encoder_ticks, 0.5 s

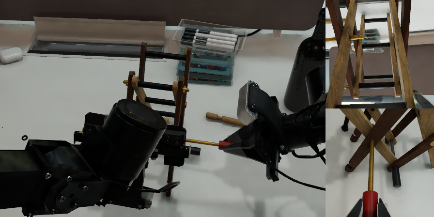R joints 2 118 87 -41 -57 -73, 430 -131 107, 12 85 -52, 99 -12 3, 16. L joints -50 99 66 -1 -38 158, 397 17 174, 88 -9 -47, 10 99 0, 80. Camera -28 -56 625, 72 7 -69, 10 -100 0
2071,3385,3036,1586,1401,1222,16,1480,3176,2802,2031,1613,3847,80

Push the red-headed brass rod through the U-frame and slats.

2093,3396,3043,1608,1400,1256,0,1477,3178,2806,2031,1614,3847,38
